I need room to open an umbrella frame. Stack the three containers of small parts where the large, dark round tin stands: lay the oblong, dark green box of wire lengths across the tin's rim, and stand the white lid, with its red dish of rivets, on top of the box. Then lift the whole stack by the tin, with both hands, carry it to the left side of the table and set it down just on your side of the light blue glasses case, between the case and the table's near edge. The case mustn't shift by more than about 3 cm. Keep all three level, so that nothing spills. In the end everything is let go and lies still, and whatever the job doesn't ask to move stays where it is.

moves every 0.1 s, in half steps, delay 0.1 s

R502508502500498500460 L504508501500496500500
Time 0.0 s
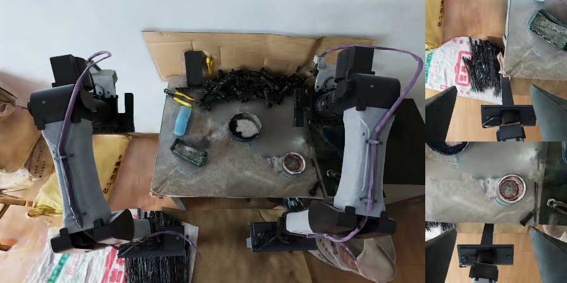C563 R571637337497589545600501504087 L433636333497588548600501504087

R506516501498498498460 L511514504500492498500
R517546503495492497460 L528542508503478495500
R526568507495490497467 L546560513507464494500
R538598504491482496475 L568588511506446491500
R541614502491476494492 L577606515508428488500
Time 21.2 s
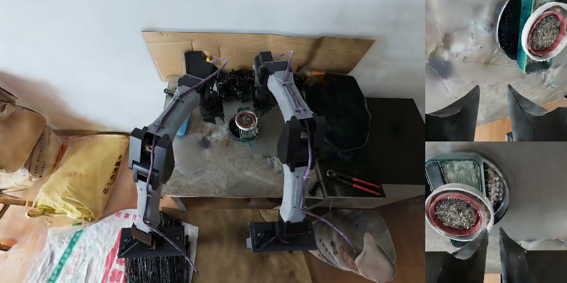C563 R547682378499597524600500504014 L508682368536590526593462504033

R558466474508500539500
R580500463496500552519
R586516462494496558519
R553508471500490551511
R523494481507486543500
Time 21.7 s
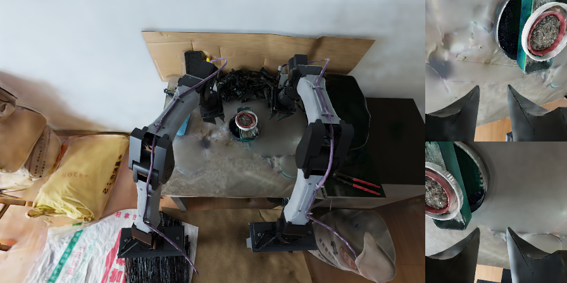C563 R564685370476595521597525495032 L508682368536590526593462504033

R499482494510486529500
R486480501510488518500
R488482500508490511500
R494482501508494509500
R496484501507494507500
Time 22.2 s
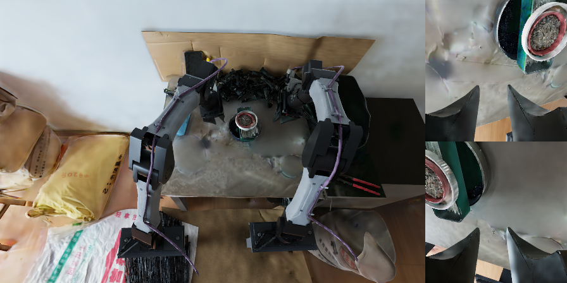C563 R565684370466592521594535500032 L508682368536590526593462504033

R496484501505496505500
R496486501505496503500
R498486500
R500488500
R500488500
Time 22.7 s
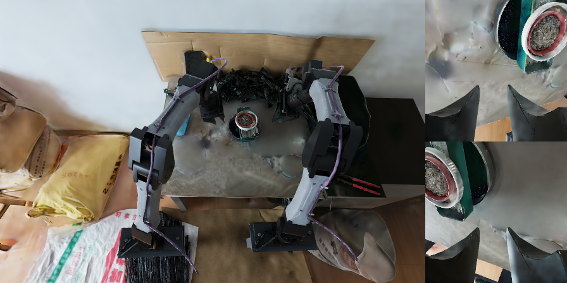C563 R563684370463590522593537503032 L508682368536590526593462504033

R502492500
R502496500
hold
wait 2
R489518508 L510520510
R479538517 L520538518
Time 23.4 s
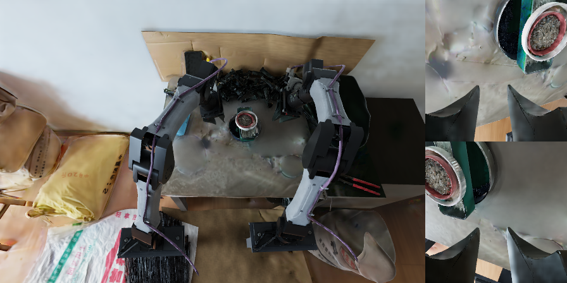C563 R563683370463590523593537504032 L508682369536590526592462504033

R470560523 L530562528
R457576519494502501500 L535584530495498503500
R454586516490502502500 L540590526493498504500
R459592510486504501500 L541576528
R472582504484506501500 L532546524
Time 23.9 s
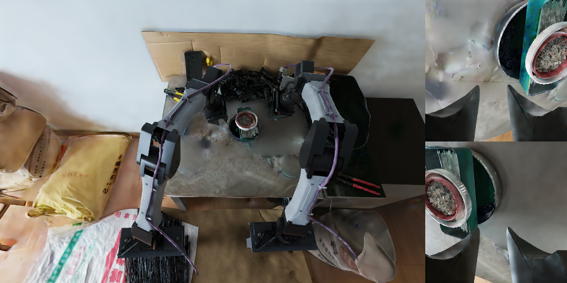C563 R557690376463588529593537508032 L513694373535590525593463504033

R481580498484506499500 L522540520
R489578498485504499500 L517542515
R491580498485504499500 L515548511
R493574493485504499500 L511548502
R492568491487502499500 L507554496493500504500
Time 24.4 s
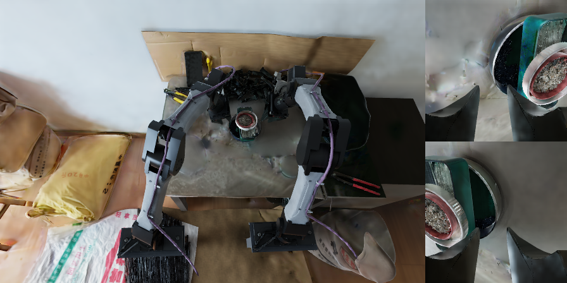C563 R555697378462588528592538506032 L515697377536589529592461503033

R492564491487502499500 L507556494493500504500
R492564491487502497500 L507556494492500502500
R492566491487502497500 L507556493492500502500
R492566491487502497500 L506556491493500504500
R492566491487502497500 L504556491491500504500
